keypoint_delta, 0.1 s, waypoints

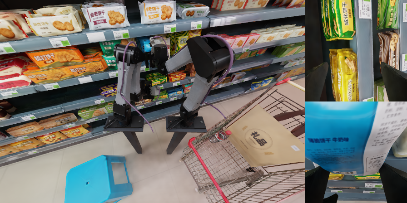R -10 391 666, -32 21 93, 95 0 33, 78. L -47 592 586, 47 49 74, 14 78 -61, 86. Camera 441, -1 79 61, 100 1 0

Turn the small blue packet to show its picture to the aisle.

R528487463498500495481487499 L502492502504501498505492501
